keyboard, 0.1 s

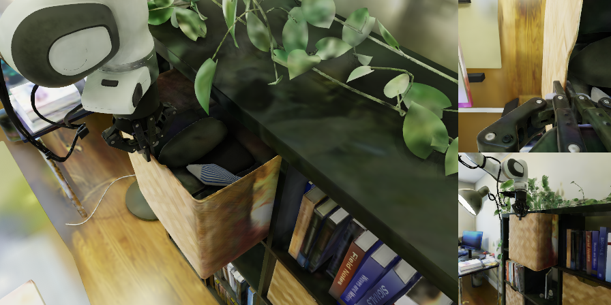R -148 471 404, -1 100 -1, 79 2 62, 6. Camera 778, 0 76 65, 100 0 0

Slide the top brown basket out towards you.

> a1 f4 s1 x6
